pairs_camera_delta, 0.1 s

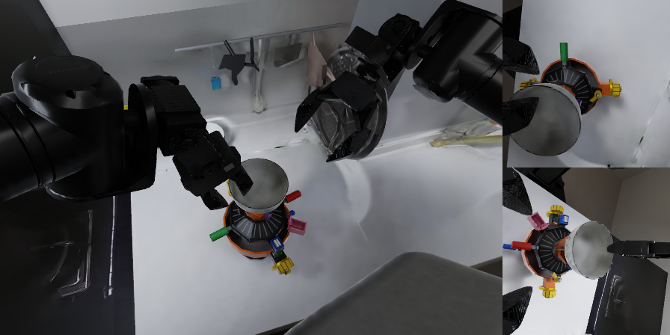R 119 -38 581, -59 73 35, -57 -68 46, 92. L -33 55 523, 22 44 87, 85 -53 5, 31. Camera 766, 0 -56 -83

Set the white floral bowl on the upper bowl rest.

R: position x=+0 y=+0 z=+0 | L: position x=+0 y=-8 z=-11 rotation rx=+0.3 ry=+0.1 rz=+0.1 grip=+1
